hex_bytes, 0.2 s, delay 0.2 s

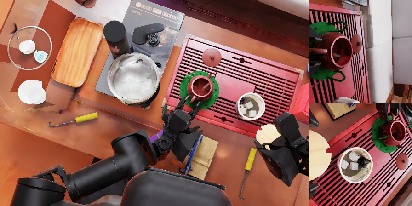R 349 1093 75, -27 87 42, 84 0 54, 85. L 121 1161 183, 50 45 74, 83 0 -56, 34. Camera 1252, 0 99 16, 100 0 0

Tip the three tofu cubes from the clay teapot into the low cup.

8008008008008008004EC8DE8016E68037F7807AA1
